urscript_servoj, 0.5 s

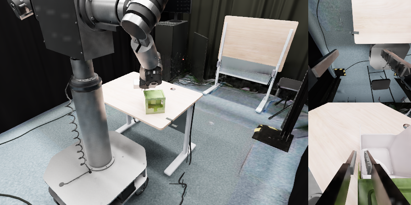R joints 132 -106 -31 20 6 -4 -98, 447 -6 121, 47 49 -73, 72 -70 -1, 15. L joints -109 -65 124 -116 -35 117 -44, 350 455 310, -3 1 -100, -2 -100 -1, 78. Camera -523 -865 774, 68 53 -51, 62 -79 1
servoj([2.3122, -1.8510, -0.5369, 0.3568, 0.1033, -0.0769, -1.7150]) # right
rq_move(205) # right
servoj([-1.9019, -1.1318, 2.1611, -2.0303, -0.6115, 2.0359, -0.7704]) # left
rq_move(1) # left

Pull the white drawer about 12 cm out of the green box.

servoj([2.7853, -1.7126, -0.7596, 1.0597, 0.6587, -0.3902, -1.7984]) # right
rq_move(30) # right
